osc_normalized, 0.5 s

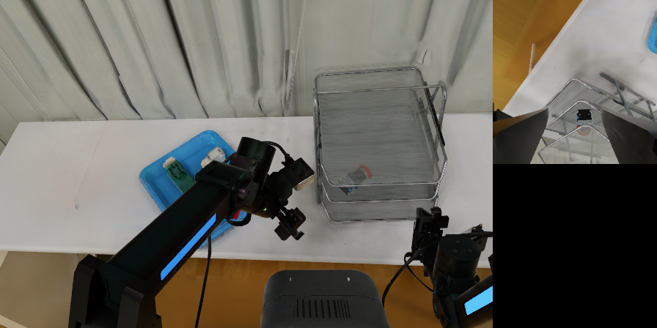R 434 -213 122, 93 9 -37, 37 1 93, 38. L 399 54 203, 30 -39 -87, 79 61 0, 55. Camera -4 1 916, 58 17 -80, 10 -99 -14

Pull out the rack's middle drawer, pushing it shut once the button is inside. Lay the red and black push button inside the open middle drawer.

done
